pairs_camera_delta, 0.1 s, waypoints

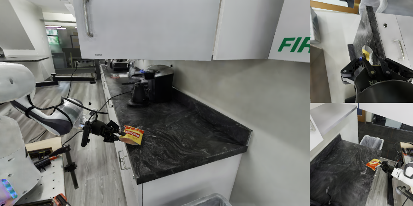R -170 178 790, 93 36 5, -35 83 45, 35. Camera 707, 2 -93 -36

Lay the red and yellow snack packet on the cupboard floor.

position x=+0 y=-3 z=-4 rotation rx=-0.3 ry=+0.4 rz=-0.4 grip=-12
